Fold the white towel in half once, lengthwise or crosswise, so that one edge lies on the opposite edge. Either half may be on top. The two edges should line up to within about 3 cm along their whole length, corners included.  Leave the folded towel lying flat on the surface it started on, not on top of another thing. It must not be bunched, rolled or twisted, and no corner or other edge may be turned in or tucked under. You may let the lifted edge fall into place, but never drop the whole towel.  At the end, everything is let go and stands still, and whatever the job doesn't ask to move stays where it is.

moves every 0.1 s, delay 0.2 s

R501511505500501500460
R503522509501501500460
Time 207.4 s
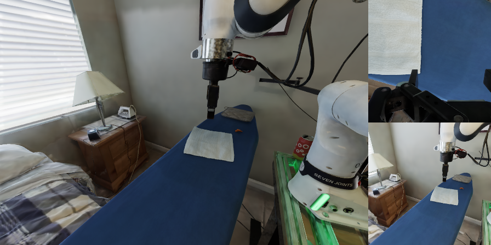C526 R525548354496600496483495402087e638453322

R504535514501502499460
R505543518501502499469
R505542519502502499478
R504544519502501499487
R503544518502501499500
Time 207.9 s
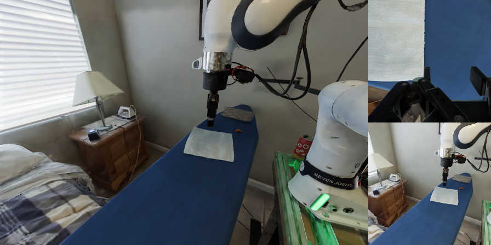C526 R526558356497600496480495402052e635452323

R503541516
R503543515502501498500
R502543514
R502541513502501498500
R501530510
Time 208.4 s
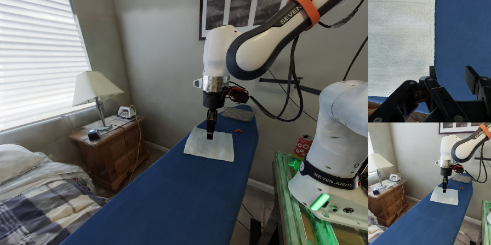C526 R528574361498600497478497403043e626450326

R500526508
R499522507502501500500
R499520506
R500518506502502499500
R500516505
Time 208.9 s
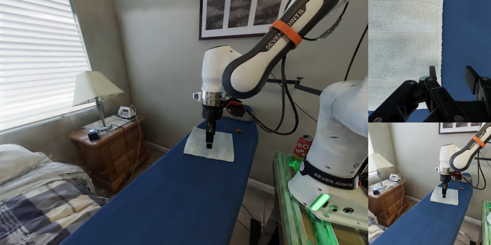C526 R528585363499600498477498403043e617450329

R499513505
R499512505
R499511504
R499511504
R499509504
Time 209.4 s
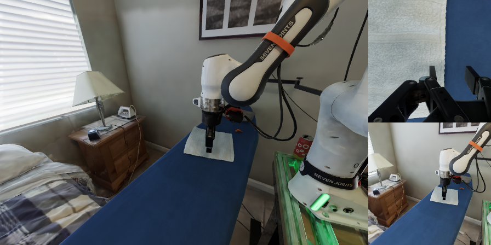C526 R528590363500600498477498403043e612450332

R500507504
R500504503
R499502503
R499501503
R499500503
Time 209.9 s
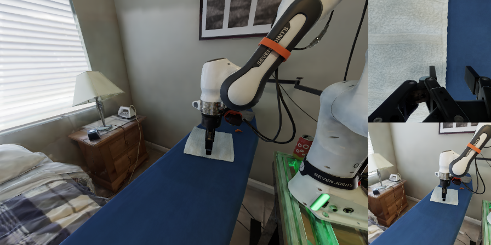C526 R528593364500600498476498403043e610450333

R500501502
hold
hold
hold
hold
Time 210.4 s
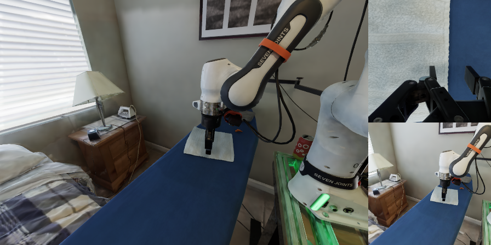C526 R528593364500600500476500403043e609450333

hold
R500502500
R500505500
R500507500
R501509500
R501510500
R501509500
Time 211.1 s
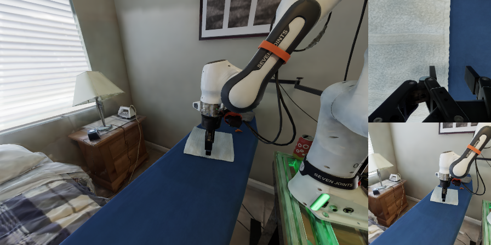C526 R528594364500600500475500403043e608450333

R500509500
R500509500
R500508500
R500509500
R500509500
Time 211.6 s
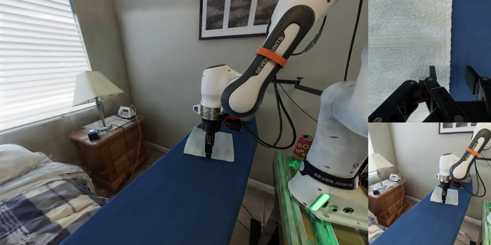C526 R529597364500600500476500403043e605450335

R499508500
R499509500
R499509501
R500508501
R500509501
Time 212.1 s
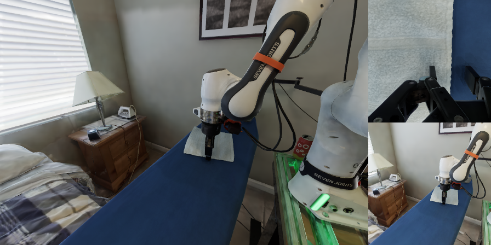C526 R529600364500600500476500403043e603451336

R500510501
R500511501
R500500500
hold
R500499500
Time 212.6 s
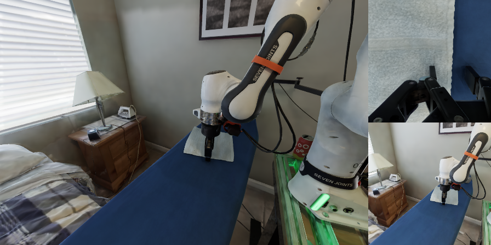C526 R528602364499600500475500403043e601451336

R501498500
hold
R501498500500500500460
R501499500500500500460
R501499499500500500460
R502500498500500499469
R502500497499500499478
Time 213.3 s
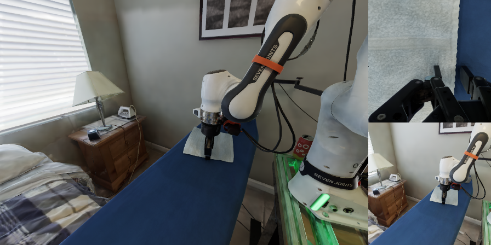C526 R528601365499600501475500403027e602451336

R504501498499500499487
R504501499499500499492
R503501499499500499492
R503501500499500499492
R502501500
R502501500
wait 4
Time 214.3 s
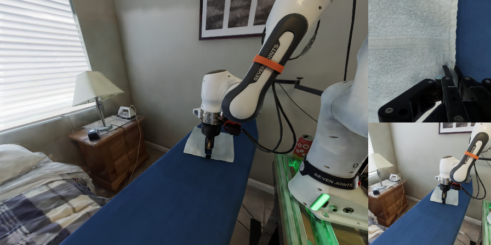C526 R528601364499600500475500403009e602451336

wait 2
R501489500
R501478501499498499492
R501460504
R498444507500499501492
R496432512
R497427515501500503492
R500429521499500504492
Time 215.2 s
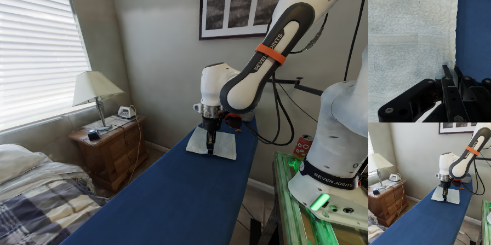C526 R531594366503600499474499403009e609450334

R503433526496501505492
R505441535492501505492
R507448542490501506492
R508461547489500506492
R507471549489500506492
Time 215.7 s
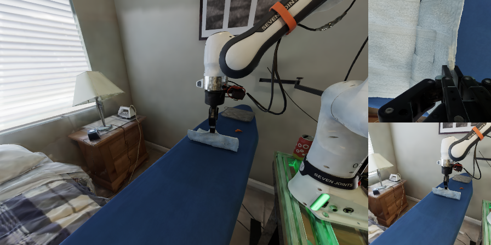C526 R533572374500600493472493404009e624450329

R504480541492500504492
R502492541491500504492
R501501542490500504492
R500505540491500503492
R502512543491500503492
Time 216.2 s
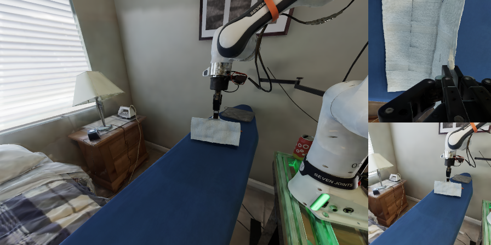C526 R538565388494598479471478407009e625450332

R501516545490500503492
R500515540491500503492
R500520542490500504492
R500523542489500504492
R500522539490499504492
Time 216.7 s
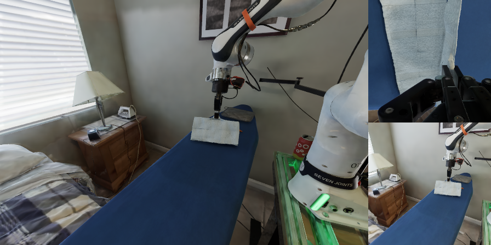C526 R542570400489593465471463412009e614451341

R500526540489499504492
R500527537489499504492
R499527535490500504492
R497520529493499502492
R496517526494499502492
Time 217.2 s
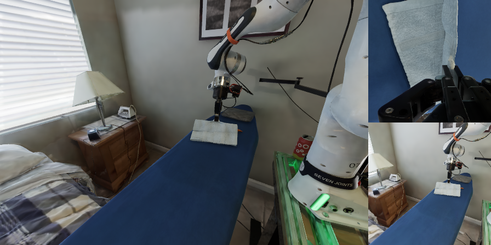C526 R545580410483586451472448419009e600455353

R495513522495499502492
R495511521495499503492
R497510520496499503492
R497509519497500503492
R496508517497500502492
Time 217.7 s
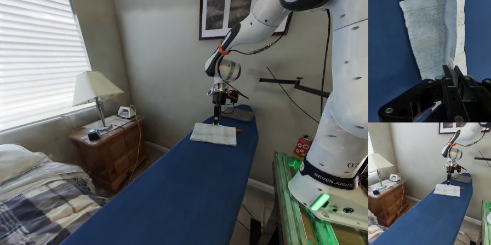C526 R545587415482580443473440424009e591461362

R496507515498500502492
R495506515498499502492
R495506515498499502492
R495504513
R495502512
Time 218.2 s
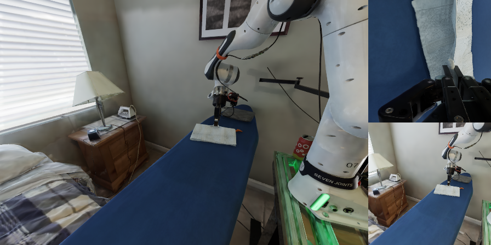C526 R546590418480577440473437427009e587465367

R494500510
R494499509
R494498508
R494498508
R495498507
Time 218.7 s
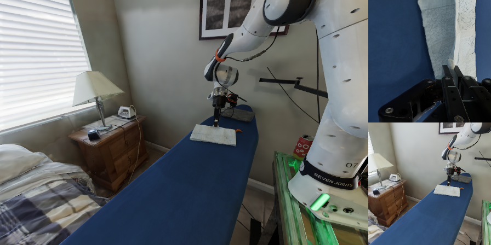C526 R546591419480576439474436428009e586466369

R497499505
R499500503
hold
hold
hold
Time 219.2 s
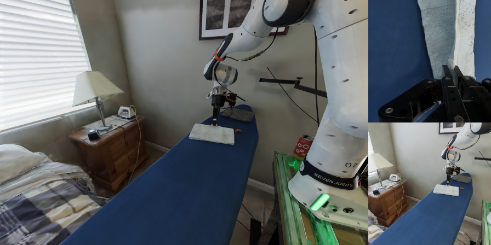C526 R545591421479577439475436428009e586467370

hold
hold
R500499499500500500535
R500500499500500500535
R500500499500500500534
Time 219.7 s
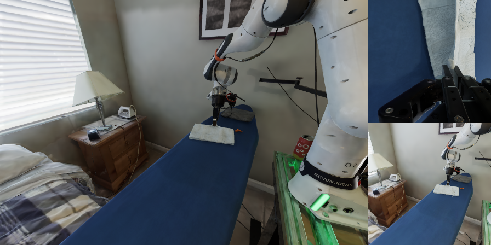C526 R545591421479577439475436428009e586467370

R500500499500500500525
R500500499500500500516
R500500499500500500508
hold
hold
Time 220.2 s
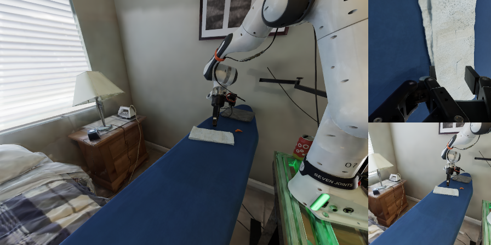C526 R545591421479577439475436428044e586467370

hold
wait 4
R501493504503500499500
R502487508506499499500
R503465513512498497500
R505445518518498495500
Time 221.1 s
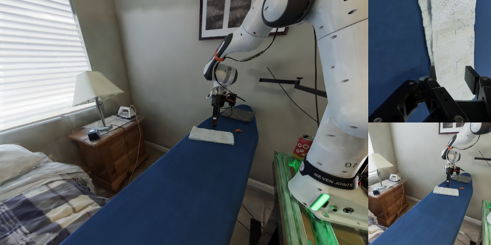C526 R545591421479577439475436428044e586466369

R505428515520498493500
R505418509520499493500
R505417502518500494500
R506421497516501495500
R507447494511502496500
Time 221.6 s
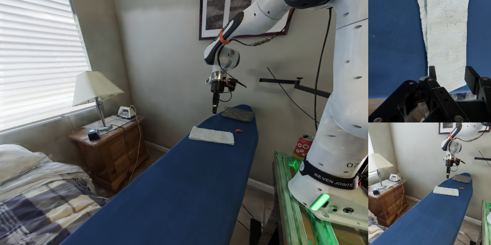C526 R545571428486587453476451416044e594459360

R507471493506502497500
R507492493503502497500
R507503495501502496500
R506505497501501496500
R505503499502501497500
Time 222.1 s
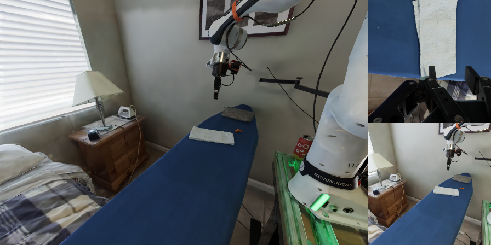C526 R545553427486592463476460411044e605453350

R503501500502501498500
hold
R501498501
R500498501
hold
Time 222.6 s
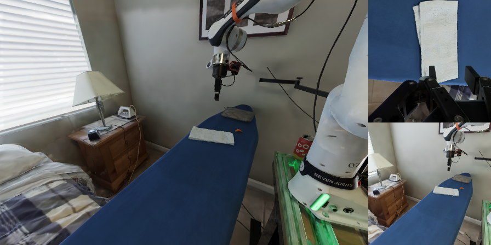C526 R546554426489592463474462411044e605453350

hold
hold
hold
hold
hold
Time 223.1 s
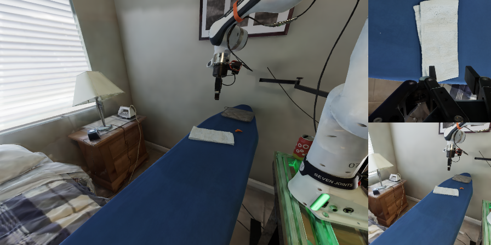C526 R546554426489593464474462411044e606453350

hold
hold
hold
hold
hold
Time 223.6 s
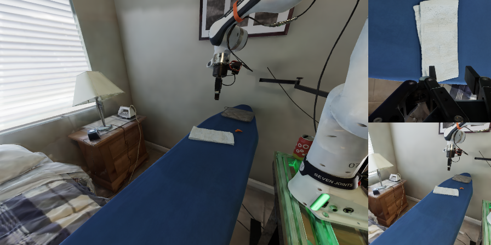C526 R546554426489593464474462411044e606453350

hold
hold
hold
hold
hold
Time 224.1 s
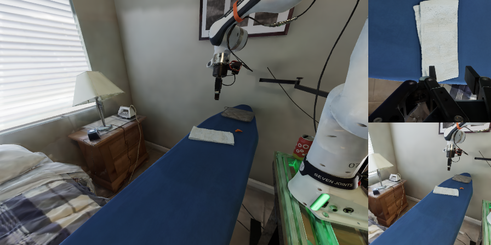C526 R546554426489593464474462411044e606453350

done
